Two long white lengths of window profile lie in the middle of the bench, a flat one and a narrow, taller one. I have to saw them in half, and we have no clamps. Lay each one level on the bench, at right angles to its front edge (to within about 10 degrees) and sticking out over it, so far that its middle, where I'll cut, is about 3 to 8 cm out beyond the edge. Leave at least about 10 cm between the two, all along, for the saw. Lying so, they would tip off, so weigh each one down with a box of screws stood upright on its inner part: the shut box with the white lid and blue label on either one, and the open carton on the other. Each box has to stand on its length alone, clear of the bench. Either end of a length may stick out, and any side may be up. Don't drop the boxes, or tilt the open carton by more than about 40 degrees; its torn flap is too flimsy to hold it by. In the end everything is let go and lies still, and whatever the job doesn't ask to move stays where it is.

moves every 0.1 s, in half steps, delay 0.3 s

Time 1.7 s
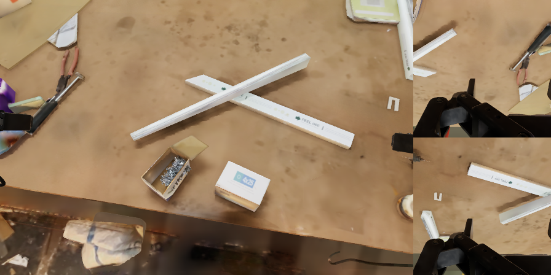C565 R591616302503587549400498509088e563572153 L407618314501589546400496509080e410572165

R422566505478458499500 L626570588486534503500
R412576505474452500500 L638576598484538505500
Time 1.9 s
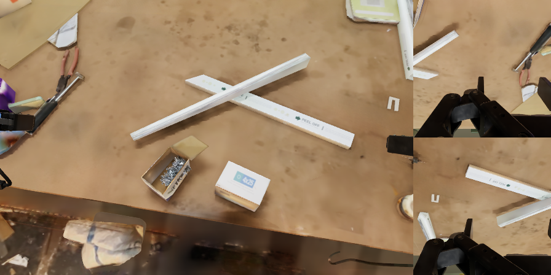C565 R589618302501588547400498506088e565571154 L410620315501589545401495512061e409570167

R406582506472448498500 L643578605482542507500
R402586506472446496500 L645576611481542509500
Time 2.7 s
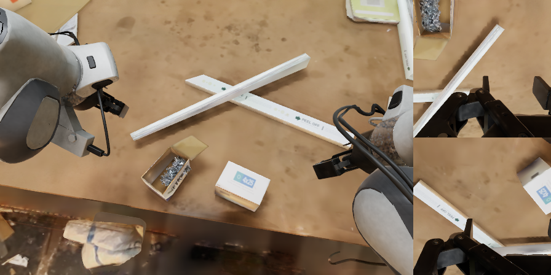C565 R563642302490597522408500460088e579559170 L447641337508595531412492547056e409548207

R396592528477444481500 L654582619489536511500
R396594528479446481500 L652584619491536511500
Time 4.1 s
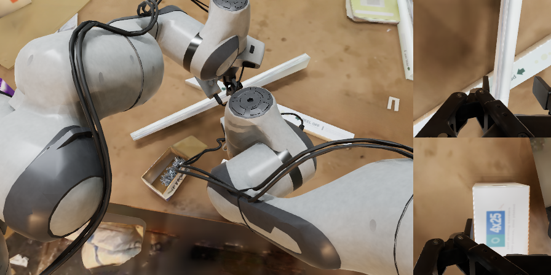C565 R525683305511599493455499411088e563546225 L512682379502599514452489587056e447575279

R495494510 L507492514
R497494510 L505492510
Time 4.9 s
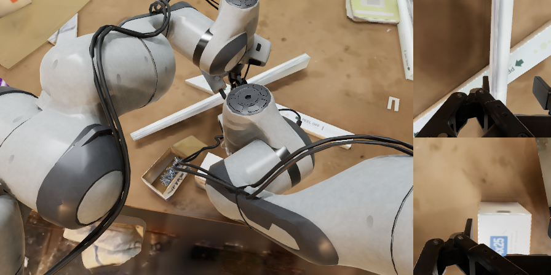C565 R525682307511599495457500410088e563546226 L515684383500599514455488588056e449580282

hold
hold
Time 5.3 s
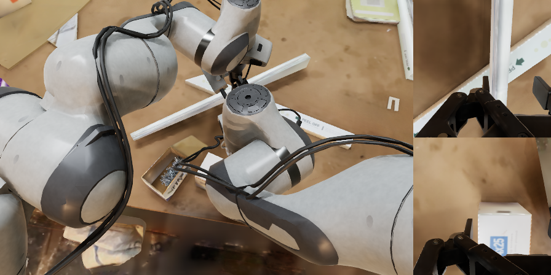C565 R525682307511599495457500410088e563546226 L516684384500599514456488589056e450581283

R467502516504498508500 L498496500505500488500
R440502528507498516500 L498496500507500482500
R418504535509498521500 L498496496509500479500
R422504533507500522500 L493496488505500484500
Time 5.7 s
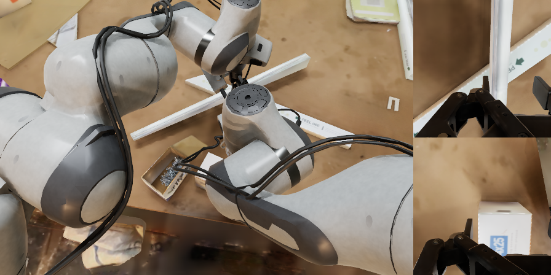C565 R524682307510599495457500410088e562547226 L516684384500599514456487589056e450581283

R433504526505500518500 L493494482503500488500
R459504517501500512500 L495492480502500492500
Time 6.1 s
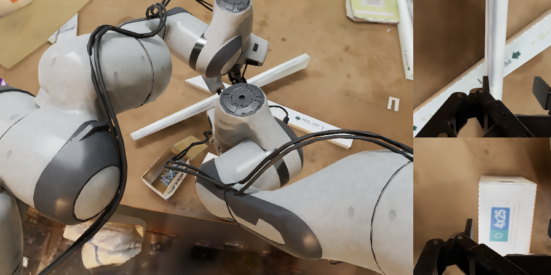C565 R514682312502600501459502409088e560547229 L517685386506598518455487589056e448580283

R490500501 L495492484500498492500
R492500500 L491496485
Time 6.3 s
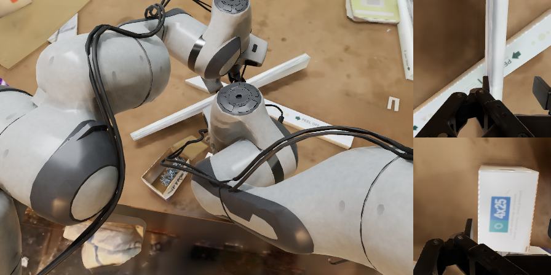C565 R512682313500600501459501409088e560548230 L517684386507598518456487589056e447579283

R492500498 L491502483
R494500498 L493506486
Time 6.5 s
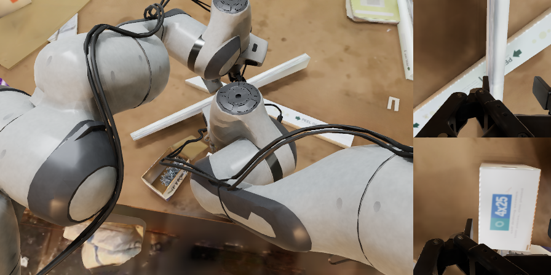C565 R511683313500600502459501409088e559548230 L517683386508598519455487588056e447579282

L498508492
L502506498
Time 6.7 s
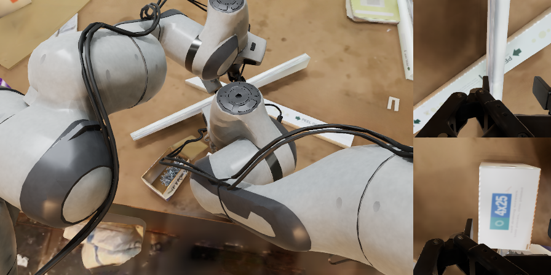C565 R511683313499600502459501409088e559548230 L516682385510598519455488588056e446577282

L502504502
L502502504
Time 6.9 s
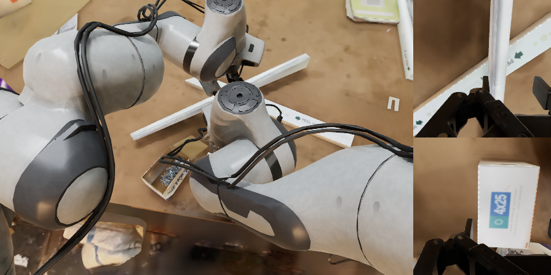C565 R510683313498600501459501409088e559548230 L516683384510598518455488588056e446576281

L502500506
L502500504
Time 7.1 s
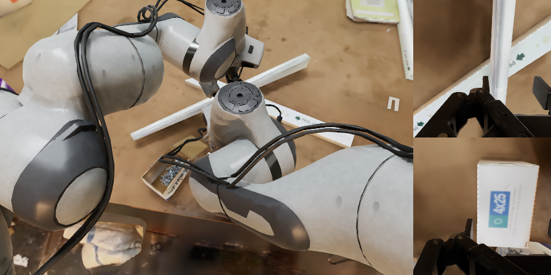C565 R510683313498600501459500409088e559548230 L516683383510598518455488588056e446576281

L502500504
L502500504
L502500504
L502500504
L502500504
R502516500 L502516506
R500532500 L502530506
R502552500 L502548506
R502566498 L502562504
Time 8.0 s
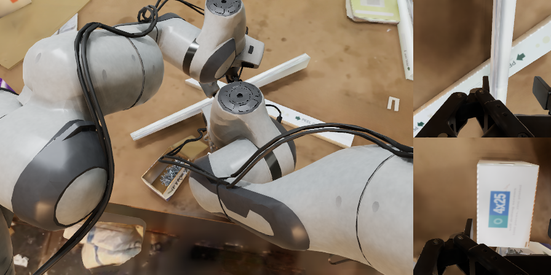C565 R510683313498600501459500409088e559548231 L516683383510598518455488588056e446576281

R504568498 L500564504
R504562498 L500560506
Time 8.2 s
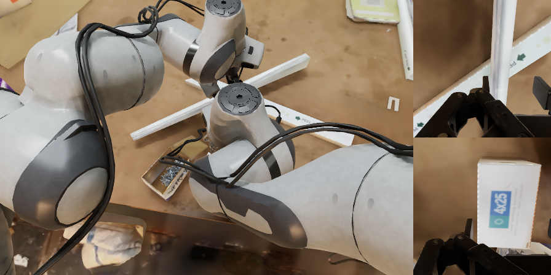C565 R510684314498600502459500409088e558548232 L516684383510598518455489588056e446577281

R506554498 L498554506
R506548498 L498550506
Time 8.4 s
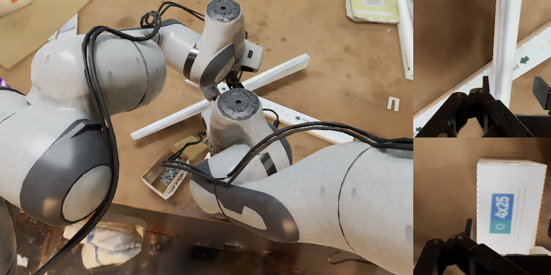C565 R509689314497600501459500409088e557549235 L516688383510598518455489588056e446578283

R506544498 L497546508
R506542500 L497544508
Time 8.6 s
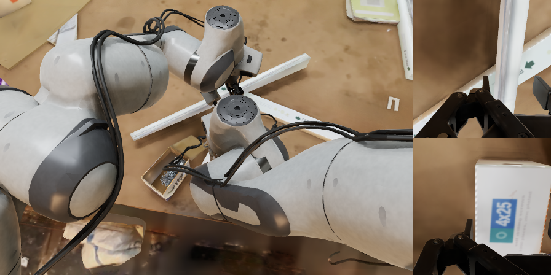C565 R509694314497600501459500409088e555551239 L516693383511598517455489588056e447580284

R508532500 L498534508
R508522500 L498524508
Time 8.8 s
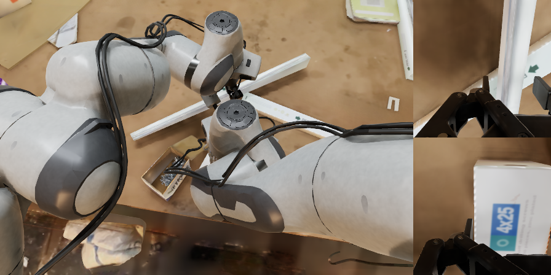C565 R509697313497600501459500409088e554552241 L516696383511598517454490588056e447582285

R508510500500500498460 L498514508502500504460
R508502502502500498460 L499506510502500504460
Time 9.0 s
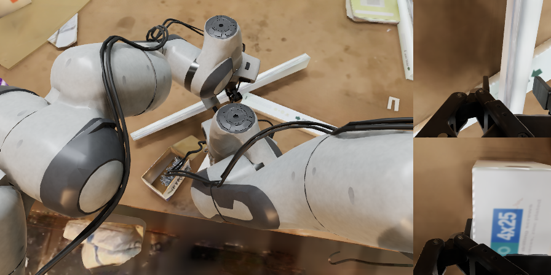C565 R509701313497600501459499409088e553553243 L516699383511598517454490588056e448583285

R506496504502500498460 L499502510502500504460
R506496500500500498460 L499502510502500504460
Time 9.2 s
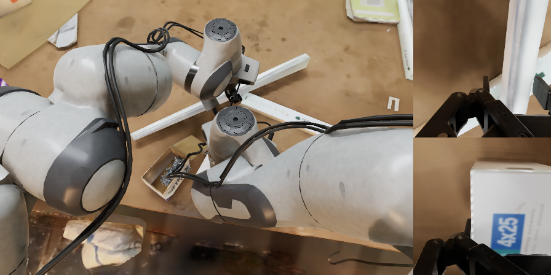C565 R509702313497600500459499409087e552553245 L516700383511598517454490588054e448584286

R506496500500500496460 L498502508502500504466
R506496500500500496460 L498504504502502504472
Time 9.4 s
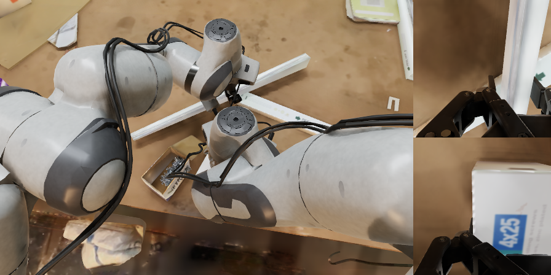C565 R509702313497600501458499409078e552553245 L516700383511598517454490588039e448584286

R512486497500502496460 L496490506502502504472
R518476493500504496490 L495474510502502504472
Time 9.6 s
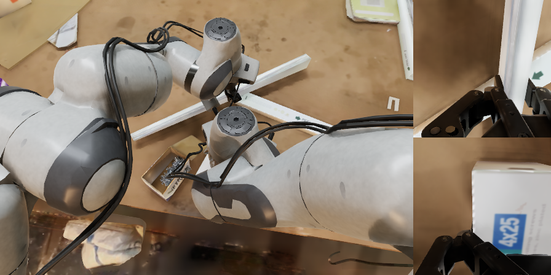C565 R509702313497600501458500409076e552553244 L516700383511598517454490588028e448584286

R531460488500510496490 L487448511
R545446483500516496490 L479422511500500504490
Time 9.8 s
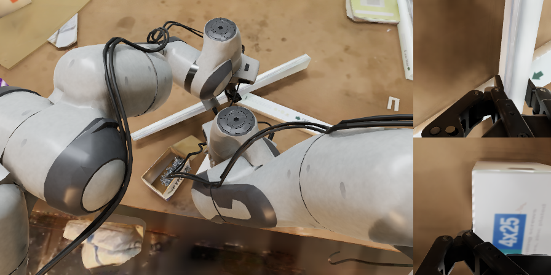C565 R509702313497600501458500409075e552553244 L516700383511598517454490588028e448584286

R567428482500524498490 L468396502498498506490
R581414485502530498490 L459378490494498506490
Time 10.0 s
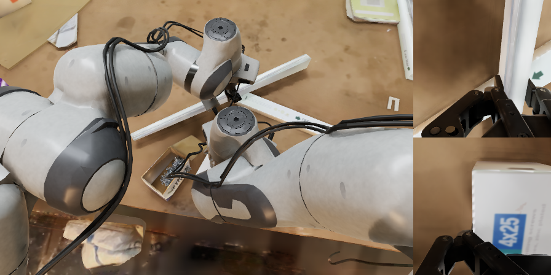C565 R509702313497600501458499409075e552553244 L516700383511598517454490588028e448584286

R594404496502538500490 L454374463492496506490
R602400504504542500490 L450378439490492505490
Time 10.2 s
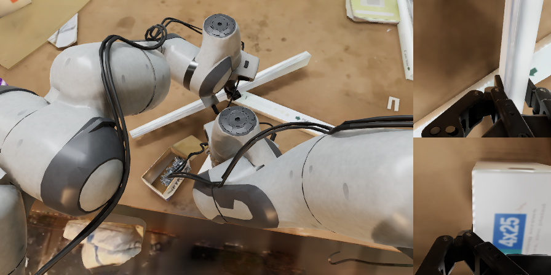C565 R511702312497600500456499410075e553553243 L515696385511598518454489588028e447582285

R607404513504548500490 L444392407490488505490
R610410521504552500490 L439402382488484505490
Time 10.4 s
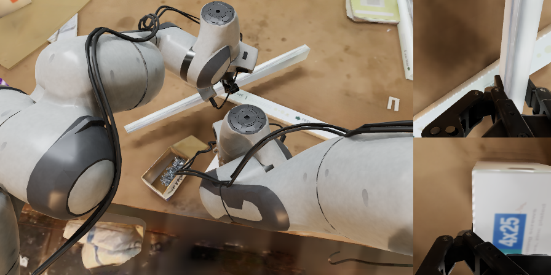C565 R517699312498600499450499413075e555551240 L513689385510598517453489588028e445579283

R606416528504554500490 L439418355488478505490
R602422532504556500490 L440428337490472505490
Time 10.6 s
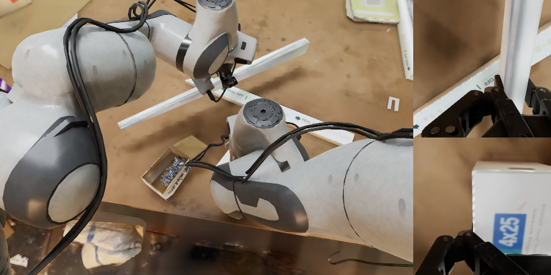C565 R524695313498600500442499418075e559549236 L510681383509598516452490587028e443574280

R590426533504558498490 L447446321492466504490
R578430533502558498490 L452460309494462504490
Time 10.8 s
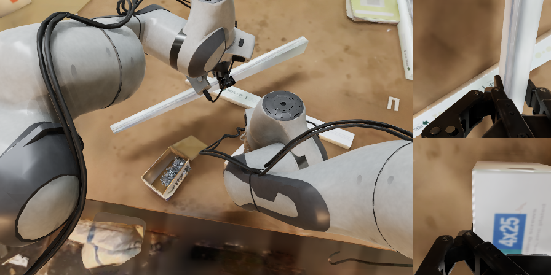C565 R532691315498600500433499426075e562548233 L507675377508599514450492586028e441568275

R562430534502558498490 L464478302496458502490
R550430539502556496490 L474490301500454500490
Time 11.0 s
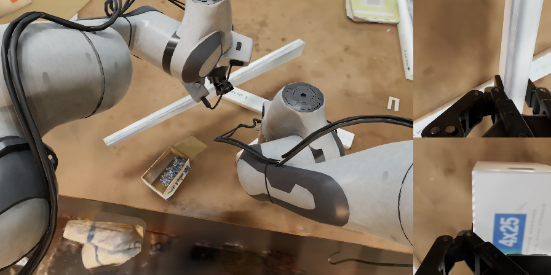C565 R539688317498600501423499436075e564547231 L505671367507599511445494584028e438562268

R540430538504554496490 L480506303504452500490
R534430536504552496490 L484516307504450500490
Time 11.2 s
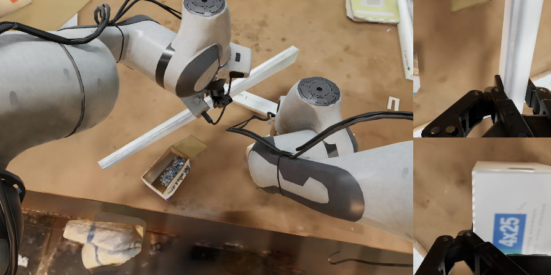C565 R544687319498600500415498448075e566547230 L502669354505599509439496579028e435556260

R526432530504550496490 L485528315506448500490
R524432525502548496490 L483534325506448502490
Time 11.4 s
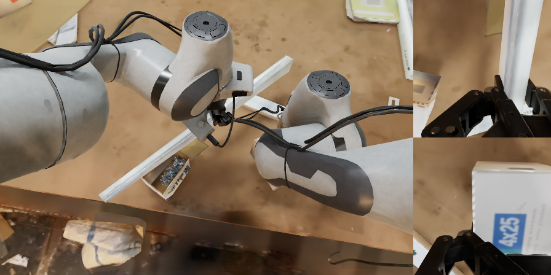C565 R547685321498600501409498459075e566547230 L502670340504600508431497572028e433552252

R517432519502544496490 L486542341508450502490
R513432517502542496490 L487546351508452502490
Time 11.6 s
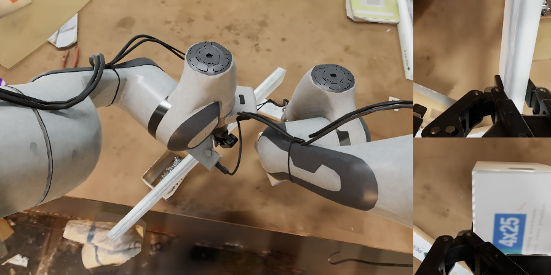C565 R549683323498600501404498471075e567547230 L502673326503600508423497564028e431549245

R505434514502538496490 L496550366508454500490
R497434512504536496490 L502552378508456500490
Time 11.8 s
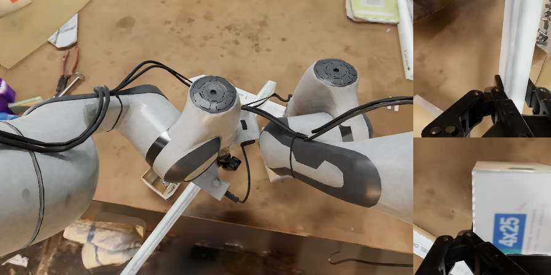C565 R549681325498600501402498482075e567547230 L503677312501600507416497554028e430548239

R487434511504530494490 L513552393508460500490
R479436509504528494490 L522554404508464500490
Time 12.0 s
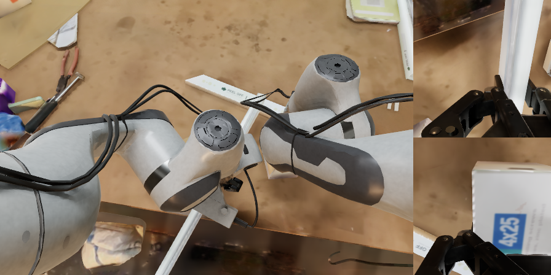C565 R549680325498600501400498491075e567547229 L503682300500600508411496544028e429547236

R470440508502524494490 L533554420508470500490
R464444508502522496490 L542556429506474498490
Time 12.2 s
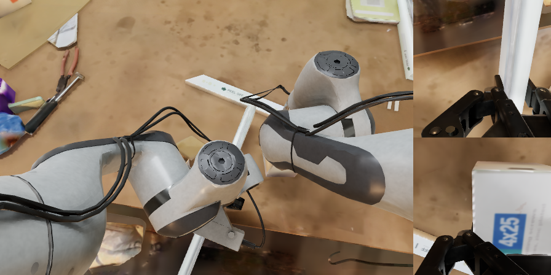C565 R548678326498600501400498499075e567547229 L503687290498600508406496535028e430547235

R459456511502518496490 L547552443504478498490
R451466513504516496490 L549548453502482498490
